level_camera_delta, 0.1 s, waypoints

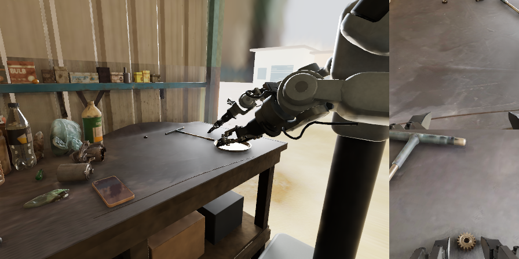R 101 344 1258, -66 69 28, 38 0 92, 37. L 112 211 623, -42 59 69, 86 2 51, 89. Camera 355, 0 26 97, 100 -1 0

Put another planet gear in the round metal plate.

R500503500500501501463
